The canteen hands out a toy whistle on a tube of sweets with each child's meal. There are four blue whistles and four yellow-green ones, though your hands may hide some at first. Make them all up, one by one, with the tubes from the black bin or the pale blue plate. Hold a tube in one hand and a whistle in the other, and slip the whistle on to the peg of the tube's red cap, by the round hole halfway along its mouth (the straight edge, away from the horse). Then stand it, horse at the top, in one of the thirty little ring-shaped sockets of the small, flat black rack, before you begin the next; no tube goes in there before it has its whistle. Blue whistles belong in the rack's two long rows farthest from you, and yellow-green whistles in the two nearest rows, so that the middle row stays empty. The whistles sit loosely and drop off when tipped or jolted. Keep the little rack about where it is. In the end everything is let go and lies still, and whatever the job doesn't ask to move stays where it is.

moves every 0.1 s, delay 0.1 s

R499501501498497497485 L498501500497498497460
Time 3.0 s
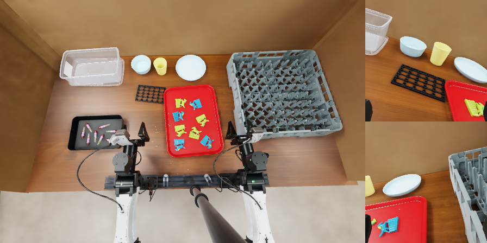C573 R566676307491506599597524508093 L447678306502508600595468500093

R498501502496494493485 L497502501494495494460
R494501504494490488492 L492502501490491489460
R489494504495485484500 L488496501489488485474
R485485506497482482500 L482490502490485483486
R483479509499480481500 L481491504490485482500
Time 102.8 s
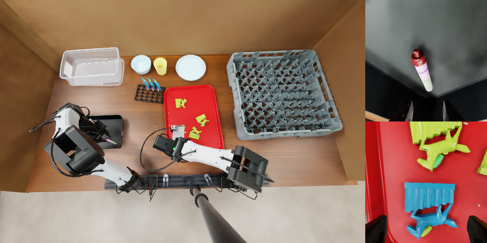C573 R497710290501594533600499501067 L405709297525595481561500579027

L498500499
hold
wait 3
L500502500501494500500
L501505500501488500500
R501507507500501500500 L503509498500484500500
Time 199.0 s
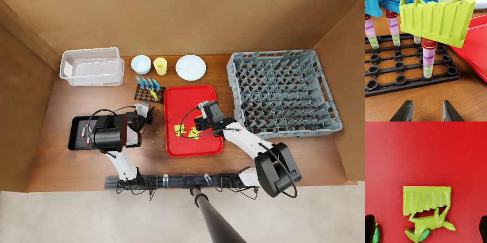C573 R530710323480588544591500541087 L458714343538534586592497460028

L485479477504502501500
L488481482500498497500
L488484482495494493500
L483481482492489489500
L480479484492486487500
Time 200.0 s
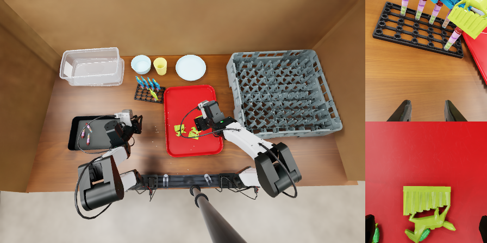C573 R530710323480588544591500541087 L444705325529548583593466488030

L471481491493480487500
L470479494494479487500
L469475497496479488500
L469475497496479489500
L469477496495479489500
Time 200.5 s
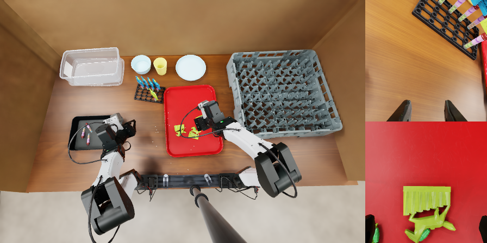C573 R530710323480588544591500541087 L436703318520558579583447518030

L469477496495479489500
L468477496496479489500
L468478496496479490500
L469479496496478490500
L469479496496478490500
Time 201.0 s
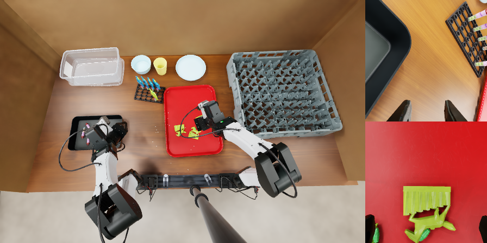C573 R530710323480588544591500541087 L428701313513566574565438543030

L468479496496478490500
L468480496495478490500
L469483495495478490500
L469486495494477490500
L469487494494477490500
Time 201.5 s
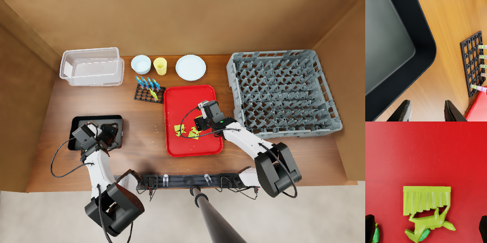C573 R530710323480588544591500541087 L419697310507572569538434564030

L469487494494477490500
L469488494494476490500
L469489495494476490500
L469489494494476490500
L470490494494476490500
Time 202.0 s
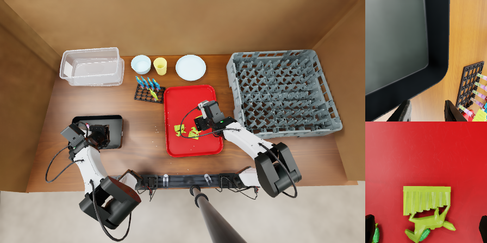C573 R530710323480588544591500541087 L409695307502579561503439579030

L470490494494476490500
L471491494494475490500
L471491493494475490500
L472492493494475491500
L471493494494475491500
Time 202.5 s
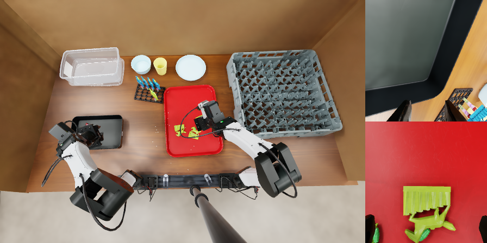C573 R530710323480588544591500541087 L402694305501584555472448581030

L472494494493474491500
L473495493493474491500
L473495493493474491500
L473496493493474491500
L474496494493474491500
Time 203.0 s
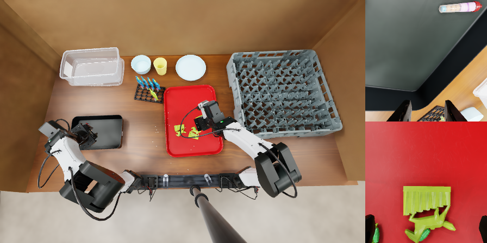C573 R530710323480588544591500541087 L394694303501589546439464571030

L475497493493474491500
L476498493493473492500
L477499493493473492500
L478500493493473492500
L478500493493473491500
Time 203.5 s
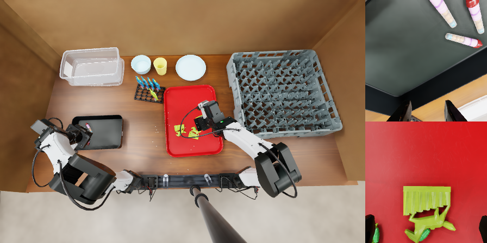C573 R530710323480588544591500541087 L388696302503592538416482551030

L479501493493473491500
L479501494493473492500
L477507494493474493500
L475512493493475493500
L480510493494481495500
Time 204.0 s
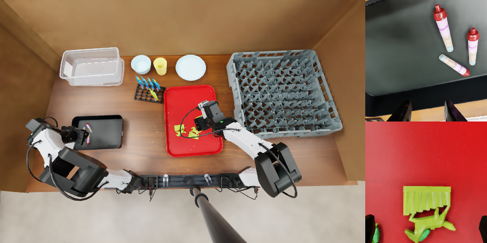C573 R530710323480588544591500541087 L383698301505594533404496527030

L484510494496488499500
L486508496497494502500
L487510495498496502500
L489512494497498502500
L491511494498498502500
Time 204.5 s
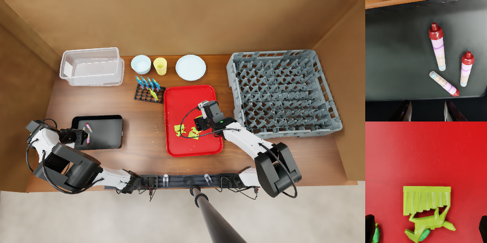C573 R530709323480588544591500541087 L378704301507595530401503512030

L494511494497499502500
L496512493497499501500
L497513492497499500500
L497513492497499500500
L497510492497499501500
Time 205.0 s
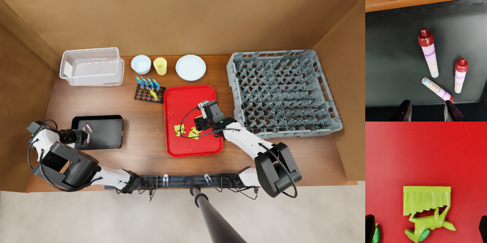C573 R530709323480588544591500541087 L376707301506595531401502511030

L498507492497499501500
L498505493497500501500
L498504493497500501500
L498504493497500501500
L498504493497500501500
L498503494497500501500
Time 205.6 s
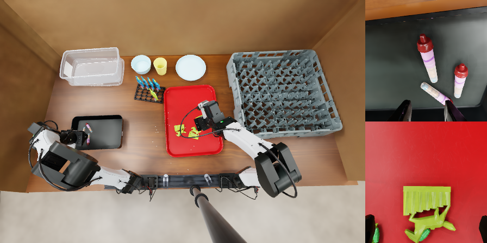C573 R530709323480588544591500541087 L376708300505595530401502511030

L499503496
L500501497
hold
hold
hold
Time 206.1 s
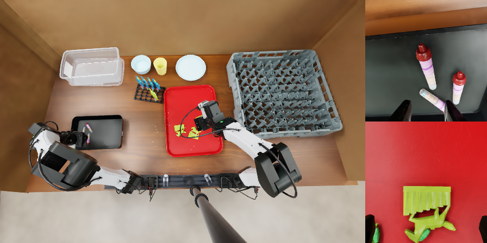C573 R530709323480588544591500541087 L376709299505596528401502511030

hold
R498505504
R496509507499500499500
R495516509
R494521511
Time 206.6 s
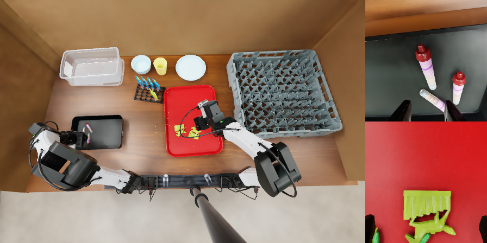C573 R530710324480587544591500541087 L376709299505596528401502511030

R494516511
R495511509
R496507507 L500508498
R497507505 L500514496500499500500
R498508503 L500513496
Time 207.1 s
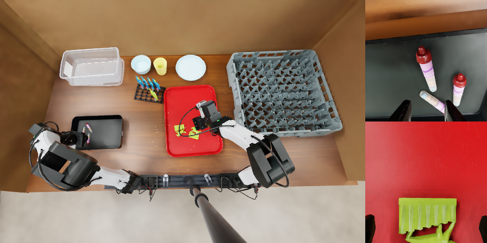C573 R529715326480588544591500541087 L376710298504596528401501511030

R499511501498501499500 L501511498
R500515500497501499500 L500508500
R500516499497500498500 L499510501
R501516498497500498500 L499512501
R501514498497500499500 L500512501
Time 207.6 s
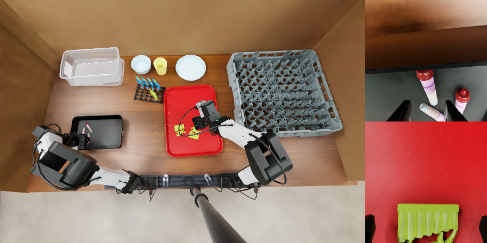C573 R528717327480588544591500541087 L376714298504596528401501510030

R502515497497500499500 L500512500
R502514496497500498500 L500509501
R503515496497501498500 L500509501
R502514497497501498500 L500509501
R502513496497500498500 L500508501
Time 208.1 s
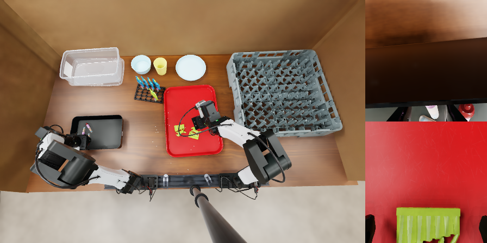C573 R528718327480587545591500541087 L376717298504596528401501510030

R502513496497500498500 L500506500
R502511496497500498500 L499503501
R502512496497500498500 L499502501
R503512496497500498500 L499502501
R502509496 L499502501
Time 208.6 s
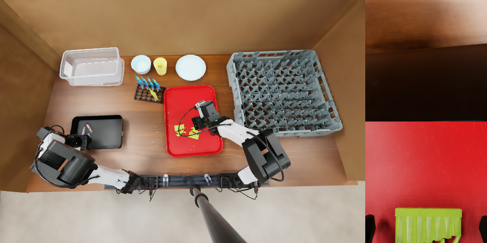C573 R528719327480588544591500541087 L376718297505596528401502510030

R502505498 L499502501
R502505497
R502505497
R502505497
R502505497
R502505497
R502505497
R502505497
R502505497
R502505497
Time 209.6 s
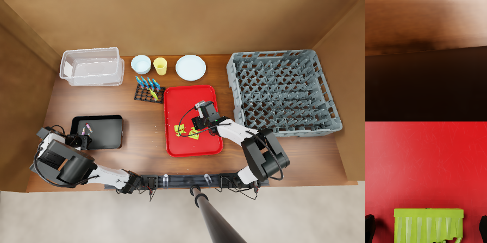C573 R528720327480588544591500541087 L376719298505596528401502510030

R501502499499501500500
R500500500500501500500
R500500500500500500460 L500500500500500500477
R500500500500500500460 L500500500500500500477
R503500501500501499473 L500500500500500500490
R503500501500501499486 L500500500
R503500501500501499487
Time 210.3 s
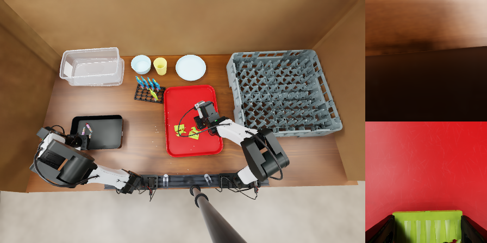C573 R527720327479587544591501542054 L376719298505596528401502510010

R503500501500501499487
R503500501 L500500500500500500504
R503500501 L500500500
R503500501
R503500500
R502500500
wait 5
R500490503503501501490 L497491502502500503500
R499481506506501502490 L494481504503500505500
R497472508508501504490 L492473505505500508500
R494464509509500507490 L490464506506500510500
R490462510506501509490 L494465505506504511500
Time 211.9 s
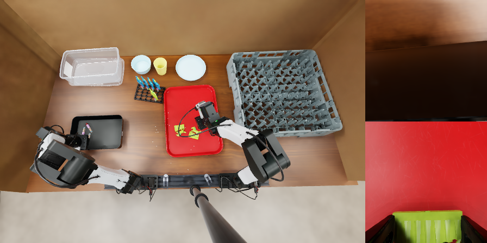C573 R529719327483587545591497540054 L375717298502596529401499510010

R488464509503503510490 L498472504505509510500
R487467511499507511490 L504479502505516510500
R483462517499510514490 L509484502504521510500
R481460521498513515490 L513485502505525511500
R482463519497514516490 L515484504506526512500
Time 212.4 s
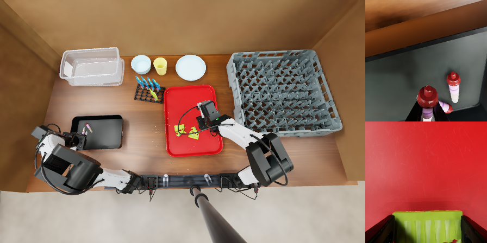C573 R531716324486591540594499535054 L375711298497594533403489521010

R483466518495514516490 L519484505507527512500
R484470516494514516490 L521483506508528512500
R483472516493514516490 L523484507508528511500
R482472515493514516490 L525484508508528511500
R482472515493515516490 L528484508508528512500
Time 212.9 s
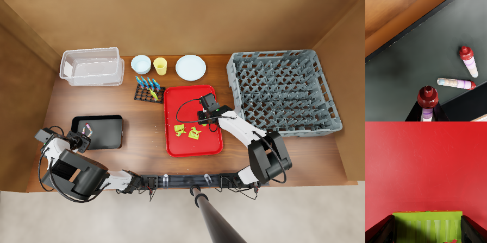C573 R532711325489595529599507514054 L381708298496592539418475551010

R482472515493515516490 L530484509508529512500
R482472515493515516490 L532484510508529512500
R482472514493515516490 L533485510508529512500
R482472514493515516490 L535485509509528512500
R483472514493515516490 L536485509509528512500
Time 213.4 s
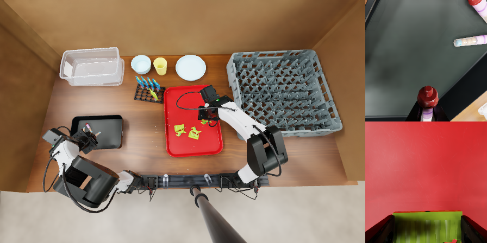C573 R532707325489598515599513494054 L391705299499589546443462573010

R483473514493515516490 L538486509510528512500
R483473514493515516490 L539486509510528512500
R483473513493515516490 L541487509510527512500
R483472513493515515490 L542486509510527512500
R483472513493516515490 L543487509510527511500
